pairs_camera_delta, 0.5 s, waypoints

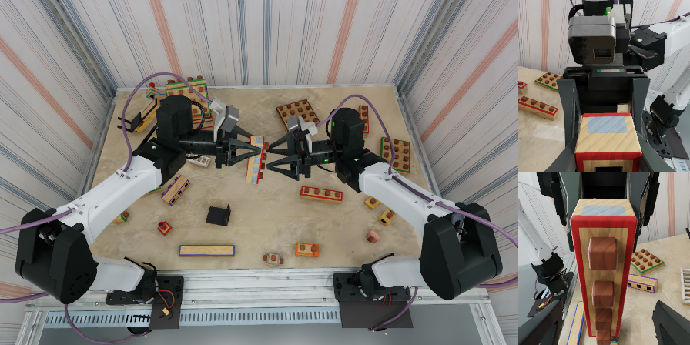R 28 -35 689, -99 10 6, -3 -71 71, 59. L -6 -60 658, 99 6 11, 3 70 -71, 31. Camera 845, -1 -49 -87

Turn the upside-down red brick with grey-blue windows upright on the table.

R: position x=-25 y=+1 z=-1 rotation rx=-0.1 ry=+0.9 rz=-0.5 grip=-1 | L: position x=+0 y=+0 z=+0 grip=-31
